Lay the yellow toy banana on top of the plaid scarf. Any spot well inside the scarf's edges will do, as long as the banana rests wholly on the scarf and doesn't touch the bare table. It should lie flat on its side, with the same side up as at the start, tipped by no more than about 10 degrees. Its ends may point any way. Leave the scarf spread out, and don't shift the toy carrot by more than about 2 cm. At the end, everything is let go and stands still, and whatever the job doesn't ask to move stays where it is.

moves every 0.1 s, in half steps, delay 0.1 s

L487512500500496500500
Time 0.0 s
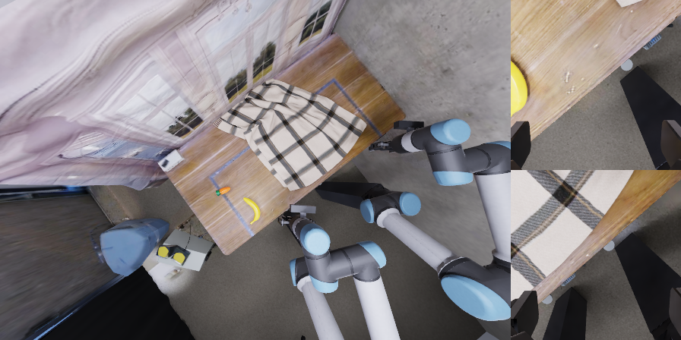C587 R643697280501600499600499493085 L542700204499600499600501493085

L474526498500490500500
L451550497500482500500
L437566495500476500500
L423582496499472498500
L416588494499468498500
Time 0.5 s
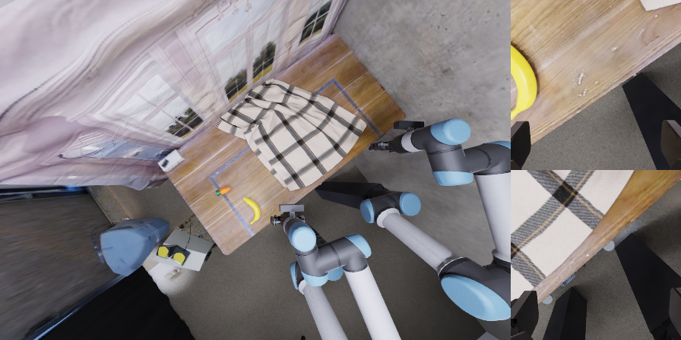C587 R643697280501600499600499493085 L532709204498600500600502504085

L411596493499466498500
L413598493499466498500
L420600493499468498500
L422602494499468498500
L430608494499466498500
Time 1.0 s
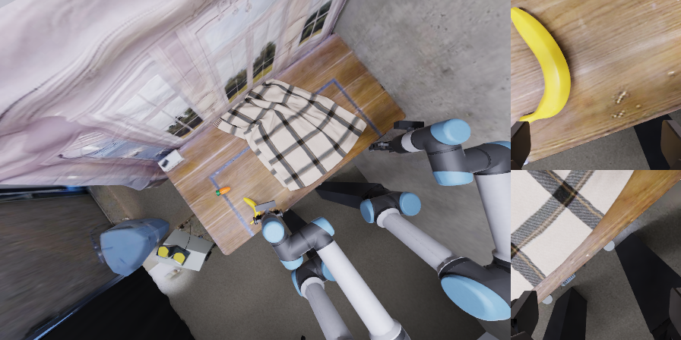C587 R643697280501600499600499493085 L513729204499600500596501529085

L434614492499466498500
L453606492499470498500
L464596493499474498500
L482576496499484498500
L489564493497492499500
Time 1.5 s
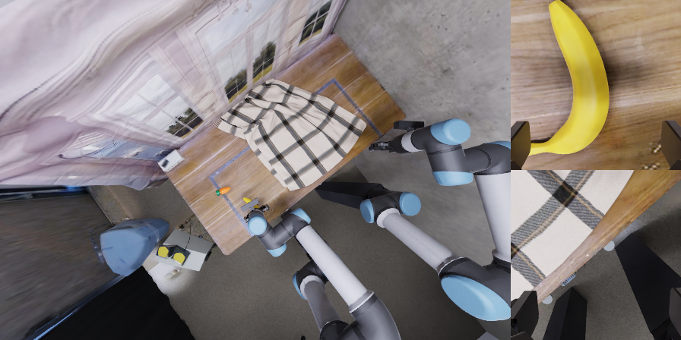C587 R643697280501600499600499493085 L500751203500600501586500551085

L498546494
L500536494
L503520495
L503512495
L503506495
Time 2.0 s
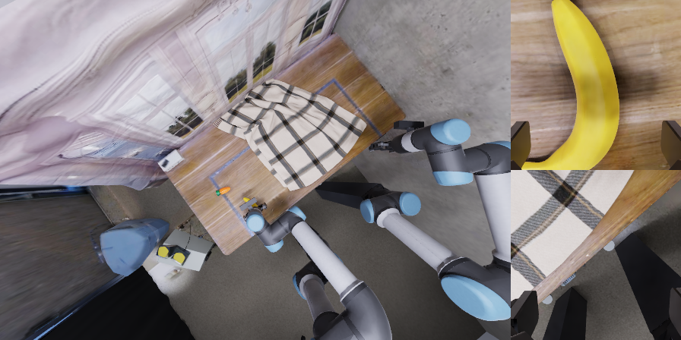C587 R643697280501600499600499493085 L499759203500600500585500552085

L503506495
L503504495
L503504495
L503504497
L501502497
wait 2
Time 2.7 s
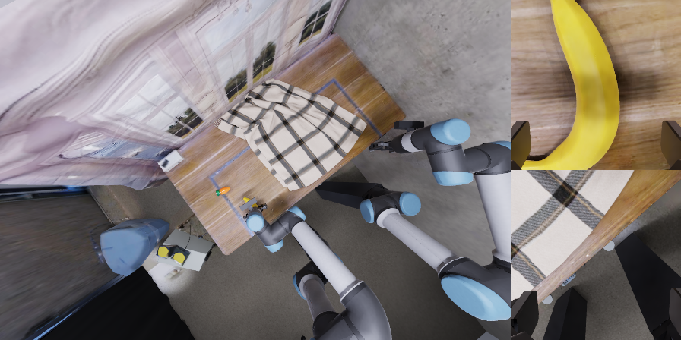C587 R643697280501600499600499493085 L499760203500600500585500552085

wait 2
L502512499
L503526501
L504540501
L503544501
L503540501
L503536501
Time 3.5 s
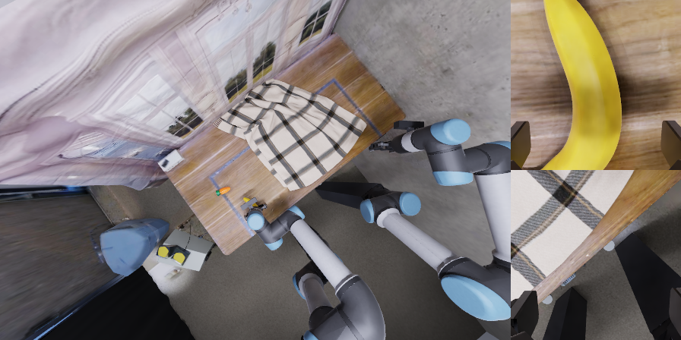C587 R643697280501600499600499493085 L500767202500600500585500552085

L503526501
L502522499
L501510502
L501506502
hold
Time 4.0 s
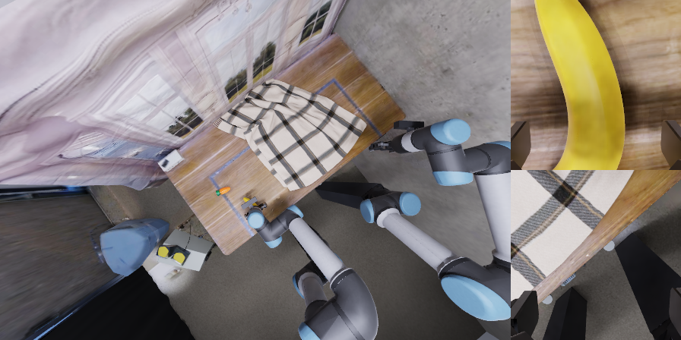C587 R643697280501600499600499493085 L500772202500600499585500552085

hold
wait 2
L500500500503502501460
L500500500503502501460
L500500500500500500460
L500498500500500500460
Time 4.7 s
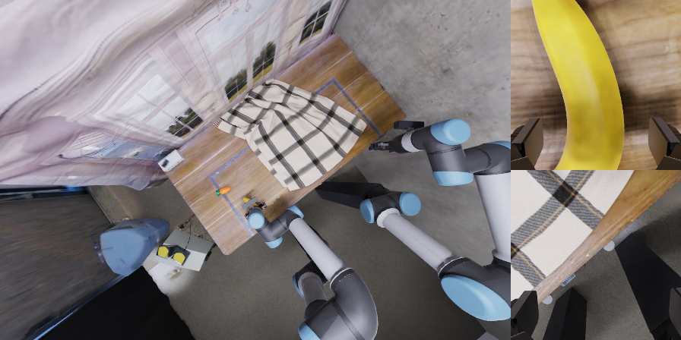C587 R643697280501600499600499493085 L500772203500600500585500552054

L500498500500500500460
L500498500500500500460
L500498500500500500466
L500500500500500500467
L500500500500500500467
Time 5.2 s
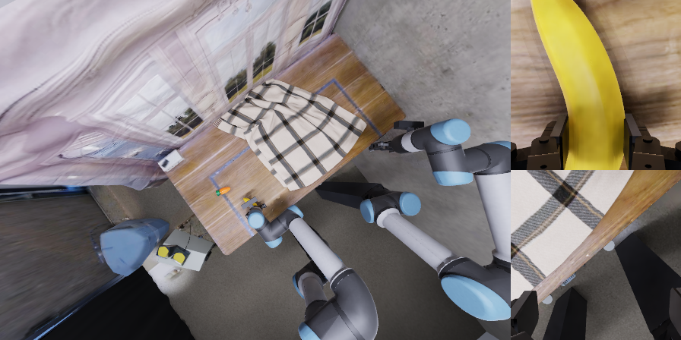C587 R643697280501600499600499493085 L500772203500600500585500552033

L500500500500500500467
hold
hold
hold
hold
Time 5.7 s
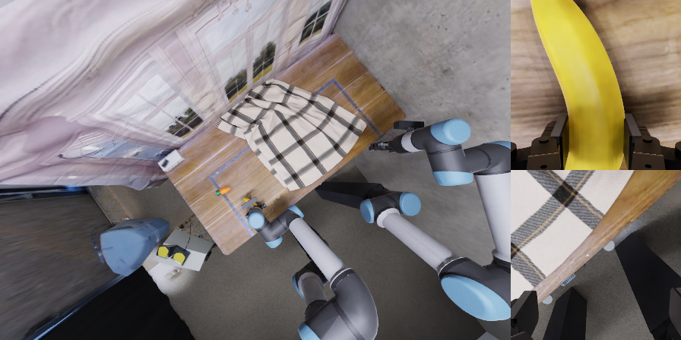C587 R643697280501600499600499493085 L500772203500600500586500552033

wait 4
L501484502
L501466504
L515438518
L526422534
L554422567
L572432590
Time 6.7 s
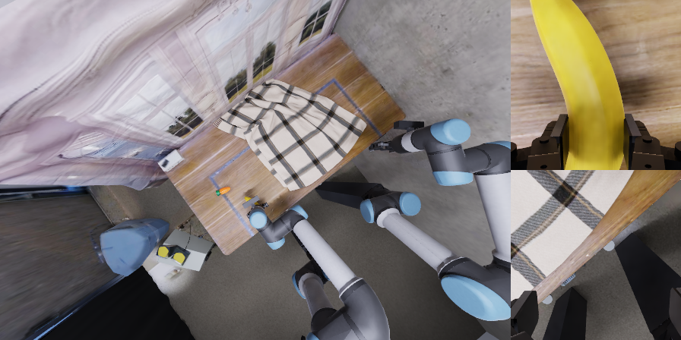C587 R643697280501600499600499493085 L503761206500600500586500552033

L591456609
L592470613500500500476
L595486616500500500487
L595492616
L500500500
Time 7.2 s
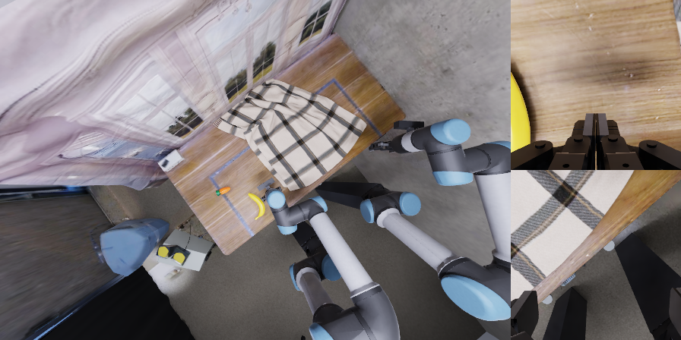C587 R643697280501600499600499493085 L523753230500600500586500552001

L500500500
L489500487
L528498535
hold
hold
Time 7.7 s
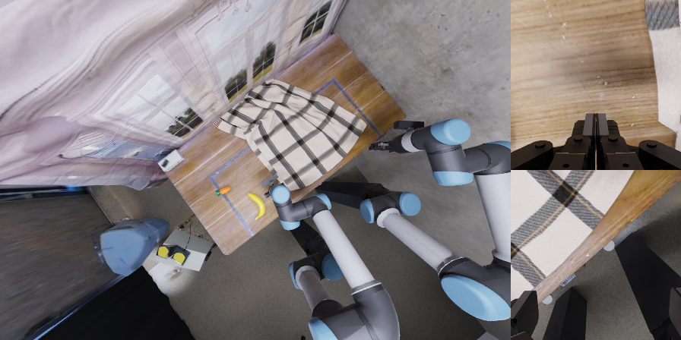C587 R643697280501600499600499493085 L526753233500600500586500552001

L486506484500500500540
L475512468500500500540
L453520440500502500540
L441526425500502500540
L431530411500502500540
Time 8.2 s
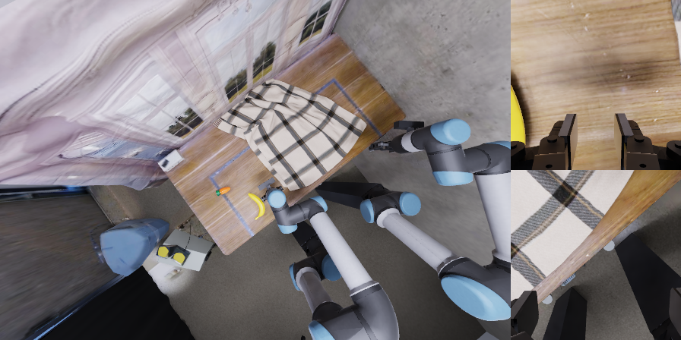C587 R643697280501600499600499493085 L520755226500600500586500551032

L433530411500502500540
L444526426500502500535
L458520442500502500523
L480512471500502500511
L491506486
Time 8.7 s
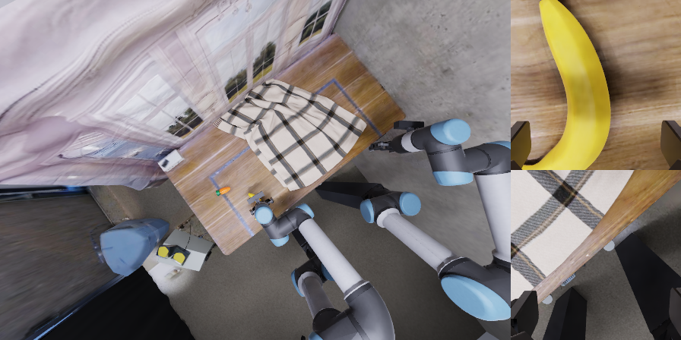C587 R643697280501600499600499493085 L507760209500600500587500550085

L501504497
hold
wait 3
L500514500
L502526499500498500500
L501538497
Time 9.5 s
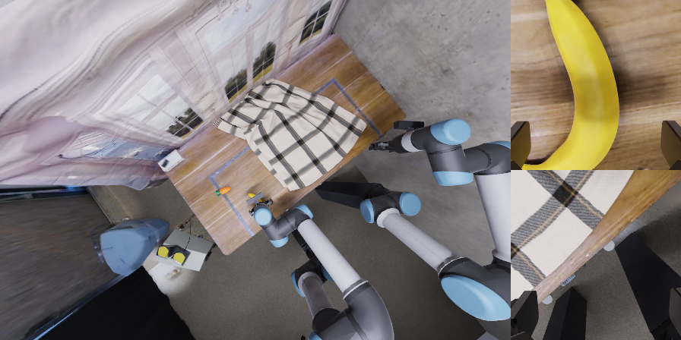C587 R643697280501600499600499493085 L507762209500600500587500550085

L501542497500496500500
L502540499
L502536499
L502526499
L500522500
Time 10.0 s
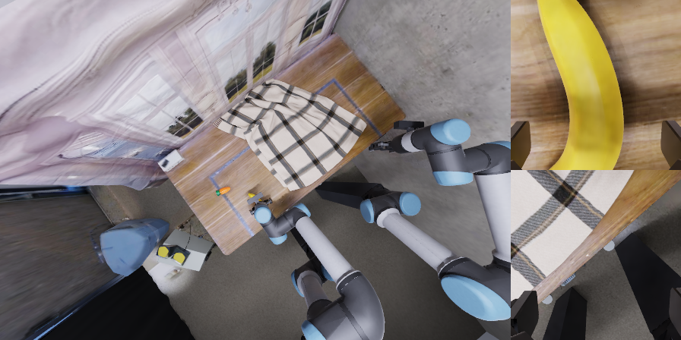C587 R643697280501600499600499493085 L507770209500600500586500551085

L500512500
L500506500
hold
hold
L502500499500500500460
